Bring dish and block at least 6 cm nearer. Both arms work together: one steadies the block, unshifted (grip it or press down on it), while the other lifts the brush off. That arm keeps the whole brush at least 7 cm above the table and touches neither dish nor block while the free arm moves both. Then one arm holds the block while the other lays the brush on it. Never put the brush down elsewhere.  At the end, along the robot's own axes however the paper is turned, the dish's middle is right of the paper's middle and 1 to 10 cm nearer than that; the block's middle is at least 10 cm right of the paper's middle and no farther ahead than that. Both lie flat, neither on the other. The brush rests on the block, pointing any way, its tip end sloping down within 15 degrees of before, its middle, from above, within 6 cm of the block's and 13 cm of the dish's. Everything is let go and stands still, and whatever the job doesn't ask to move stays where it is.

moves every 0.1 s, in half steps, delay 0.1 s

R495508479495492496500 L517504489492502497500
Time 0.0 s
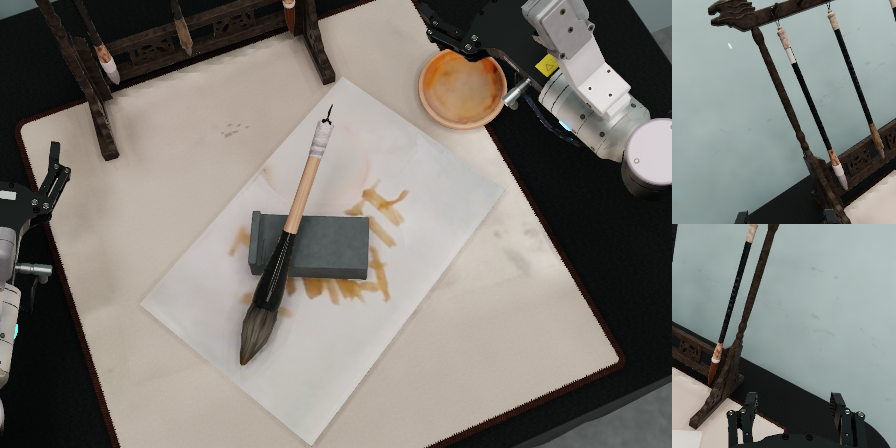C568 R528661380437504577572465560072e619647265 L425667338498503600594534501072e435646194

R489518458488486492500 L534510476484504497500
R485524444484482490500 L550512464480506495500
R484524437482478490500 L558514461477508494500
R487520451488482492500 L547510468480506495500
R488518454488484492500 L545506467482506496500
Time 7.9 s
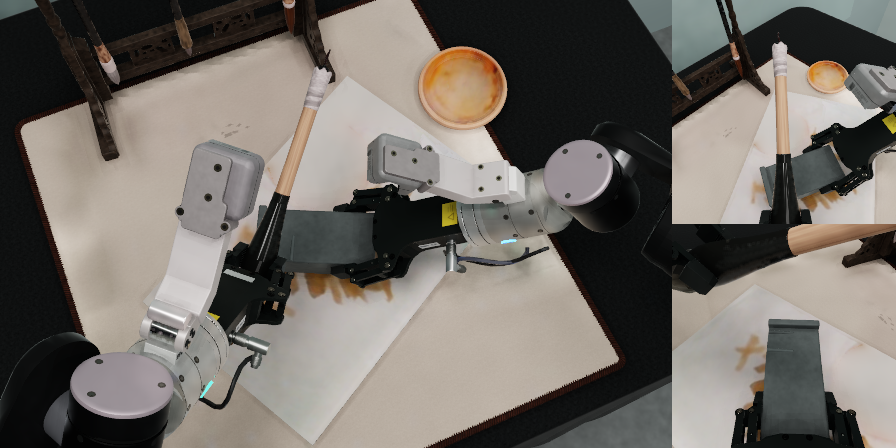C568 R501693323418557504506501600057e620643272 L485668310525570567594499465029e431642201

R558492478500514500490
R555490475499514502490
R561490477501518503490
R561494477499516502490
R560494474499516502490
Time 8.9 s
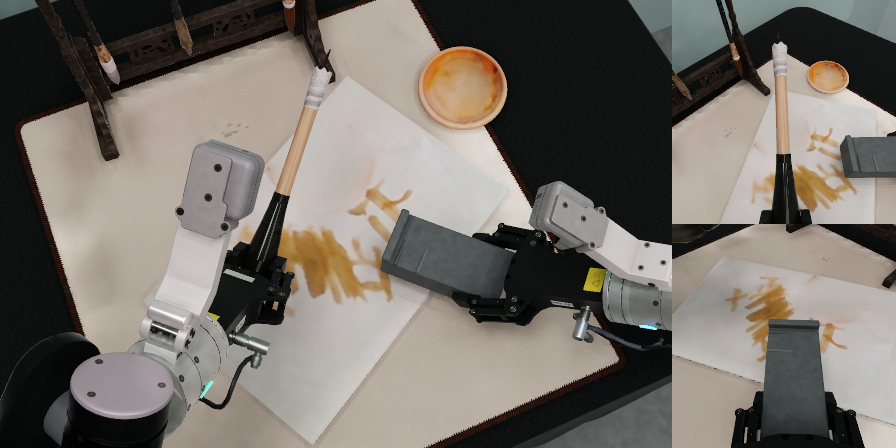C568 R534692314424557531538500592057e646624251 L485668310525570567594499465029e431642201

R560496474499516502490
R562496473500516500490
R558500472498514499490
R553502476497514501490
R546504478497514501490
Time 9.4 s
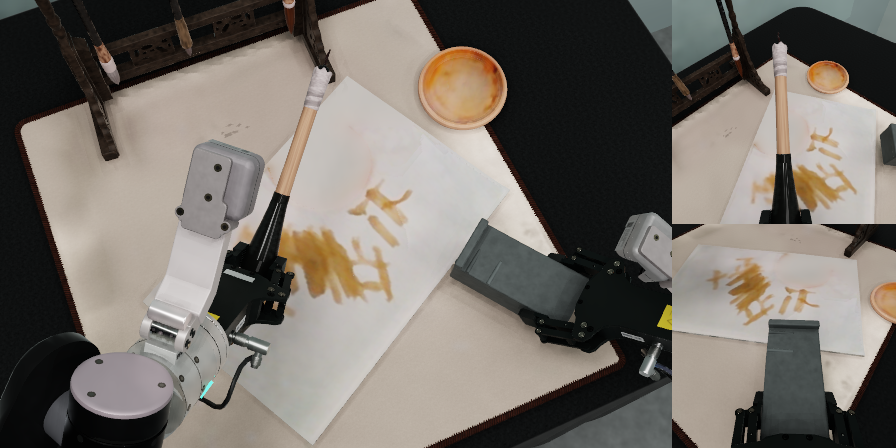C568 R551692310430557543552500585057e654608247 L485668310525570567594499465029e431642201

R536502481500510500490
R529500484499508502490
R518498489499506502490
R508504494
R500508500
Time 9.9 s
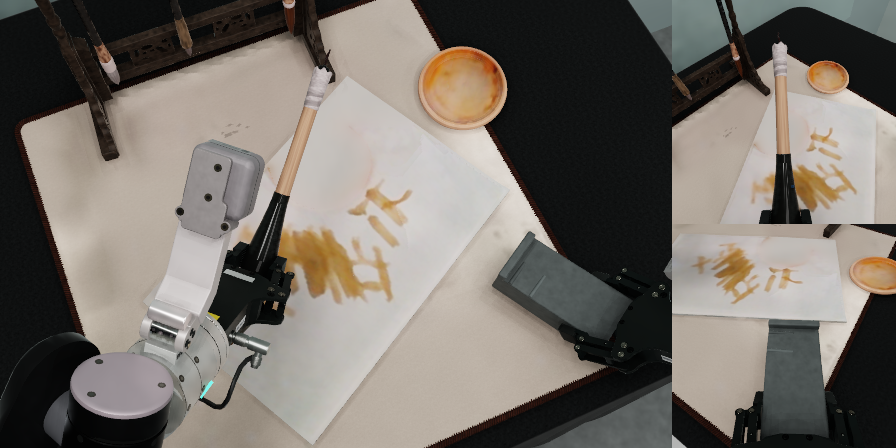C568 R560693306434558548558500581058e656602243 L485668310525570567594499465029e431642201

R499510502501502503490
R497506501
R497506501
R497508501499502502490
R496504501
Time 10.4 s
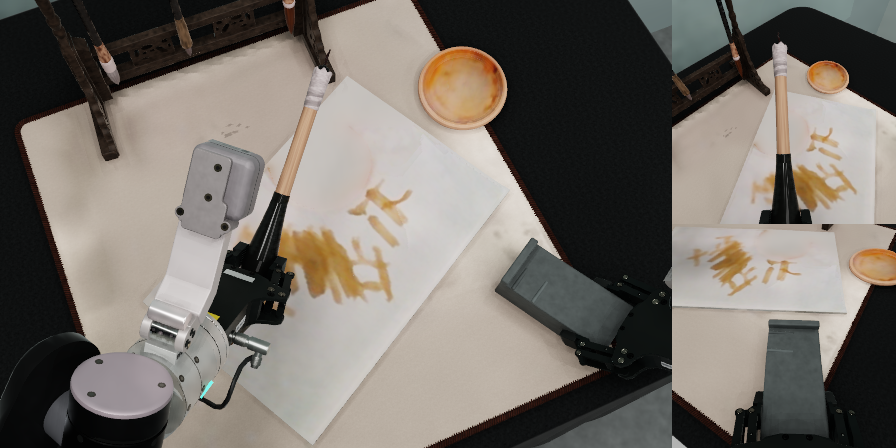C568 R561697306434558549559500581058e655604242 L485668310525570567594499465029e431642201

R496502501
hold
hold
hold
hold
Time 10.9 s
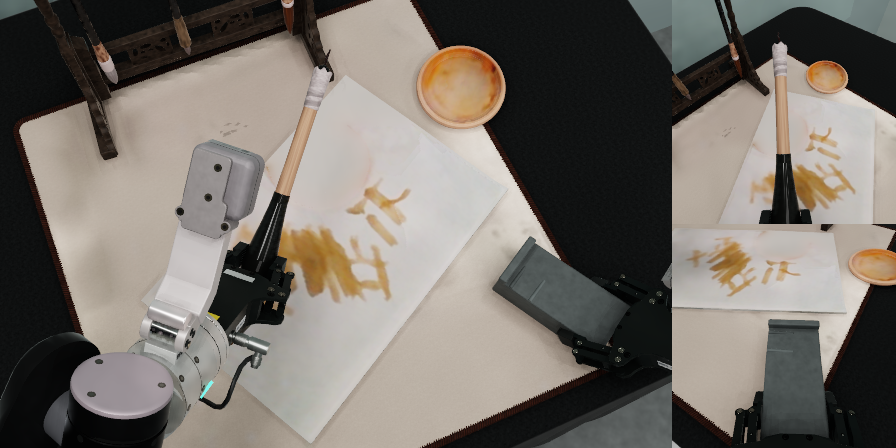C568 R561697306434557549560500580058e655605242 L485668310525570567594499465029e431642201

R498500499499500502516
R498498499499500502516
R487482508500502500513
R471464517
R450442534
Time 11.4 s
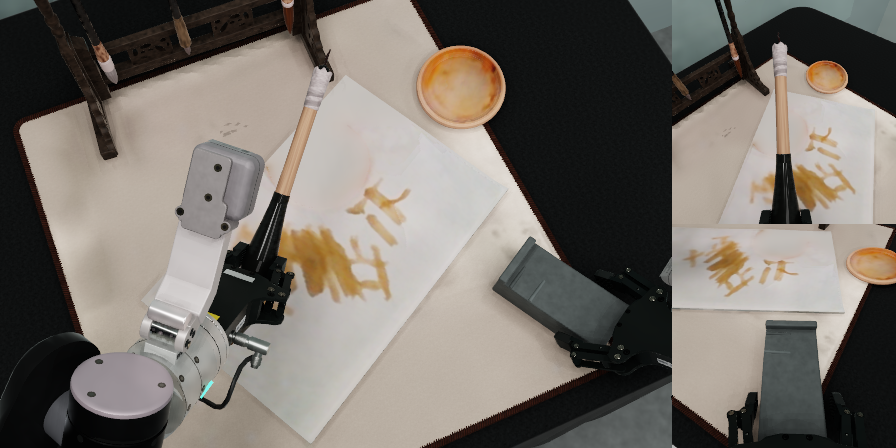C568 R560696307435558549560500580072e655605243 L485668310525570567594499465029e431642201

R441428547
R448442560501498503500
R460468567500500500500
R468482569499502497500
R467484571495504496500
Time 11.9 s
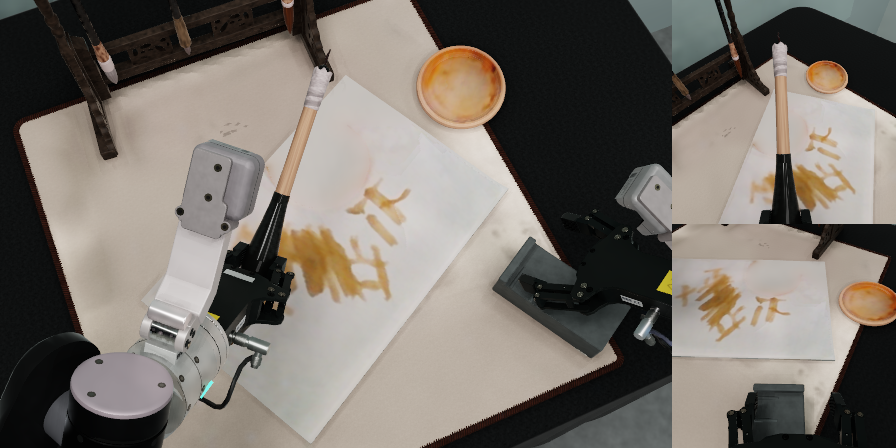C568 R550687320436560548561500579072e653610250 L485668310525570567594499465029e431642201

R470486574491506495500
R469486576492506493500
R469486576492506493500
R466486573492506493500
R466486573490506492500
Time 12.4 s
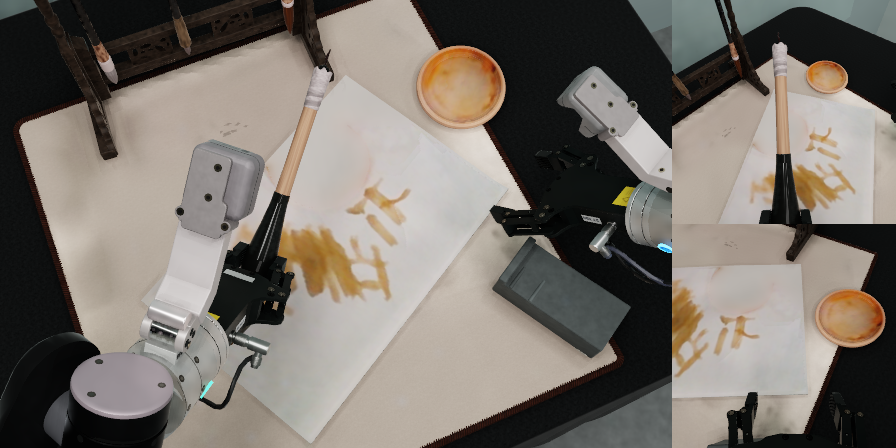C568 R546687337445570545565502576072e643626258 L485668310525570567594499465029e431642201

R466486573490506492500
R468486576490506492500
R468488574490506492500
R468488574491506490500
R469488572491506490500e435490579
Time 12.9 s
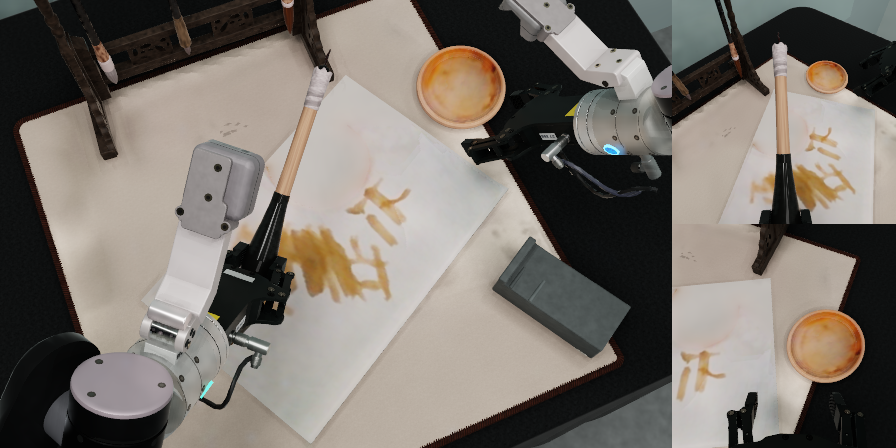C568 R540688355456581540570503571072e627635274 L485668310525570567594499465029e431642201

R469488572491506490500e437476580
R473494573491506489500
R467498571491506490500
R470500564490504492500
R472510552493502496500e446460551
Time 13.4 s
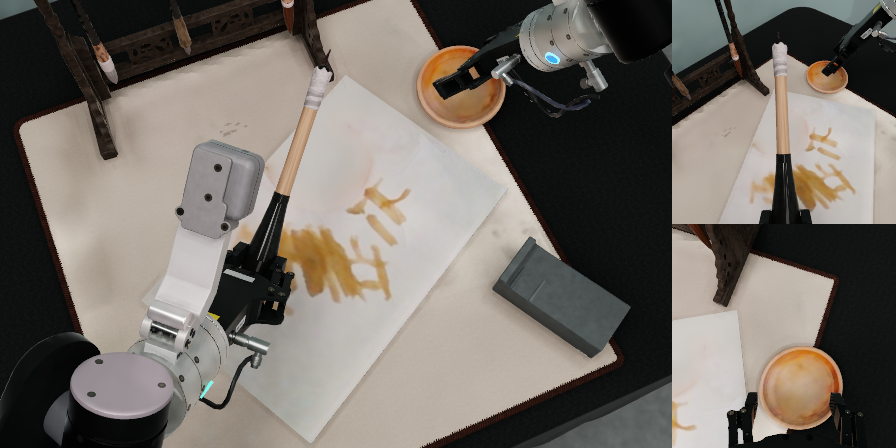C568 R534689373467588533575503566072e610632291 L485668310525570567594499465029e431642201

R475518542497502497500e458464541
R480518533
R481512525499500497500
R487506514
R486504510
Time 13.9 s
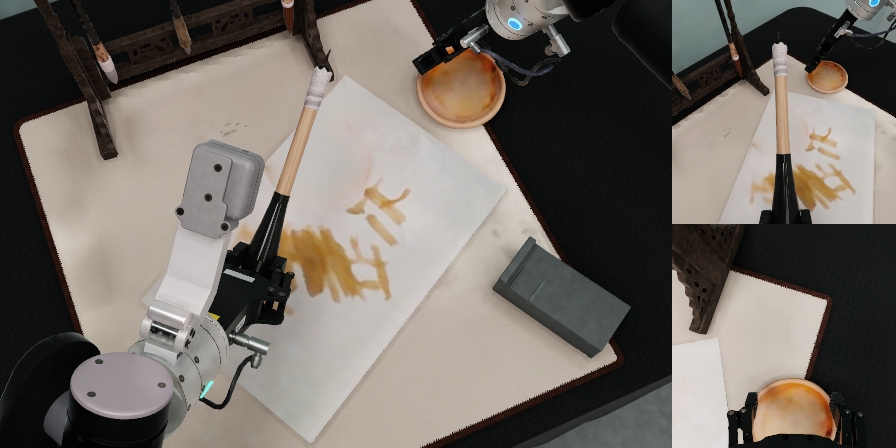C568 R531694381471591531576503565072e600625299 L485668310525570567594499465029e431642201

R487508508e490484511
R487508508e490482511
R494506511
R489506507
R485506506
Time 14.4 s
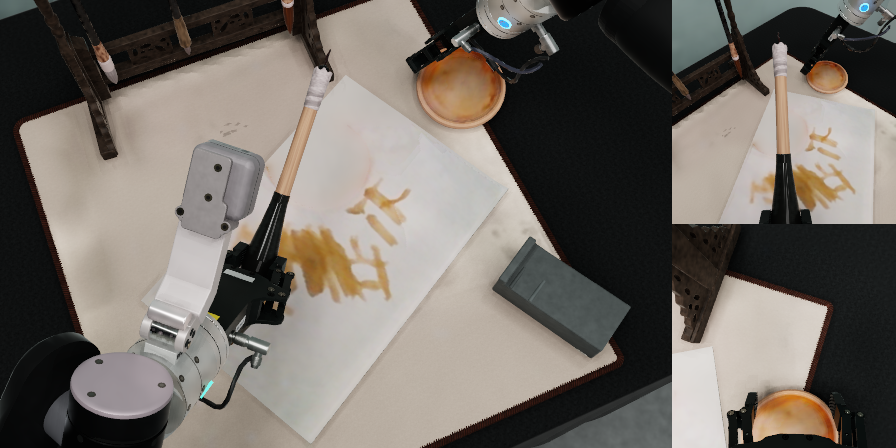C568 R529697383471591531576503565072e597623301 L485668310525570567594499465029e431642201

R487504506
R490500505
R493496502e498488506
R491494501e500490506
R499494504
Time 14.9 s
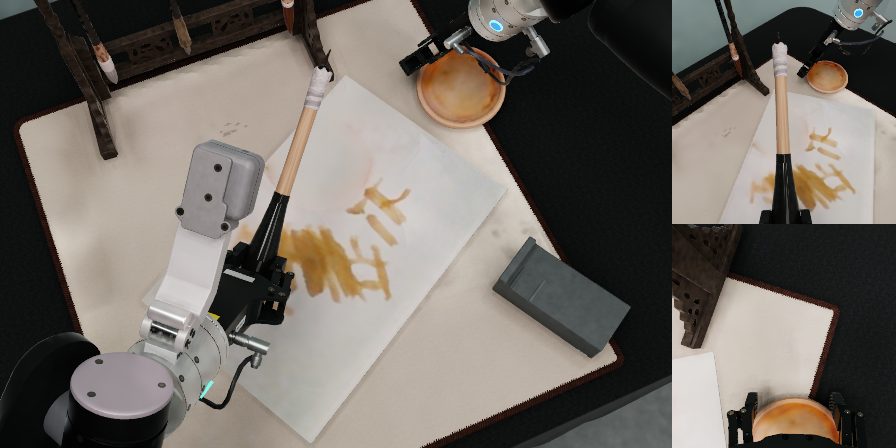C568 R528699384470591530576503565072e595622301 L485668310525570567594499465029e431642201

R495494502
R495494502
R496496501
R496498499
hold
